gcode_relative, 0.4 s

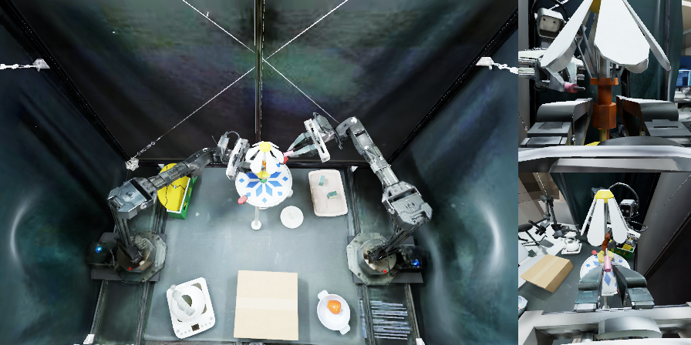R 289 -116 380, -32 91 -27, 94 34 0, 12. L 255 -21 365, -28 -91 30, -96 29 1, 24. Camera -204 -2 1250, 43 0 -90, 1 -100 1

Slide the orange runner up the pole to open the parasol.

T1 G91 G1 X0.0 Y0.0 Z0.0 A0.0 B0.0 C0.0 S0.0
T2 G91 G1 X0.1 Y0.1 Z9.5 A0.0 B-0.1 C-2.7 S0.0
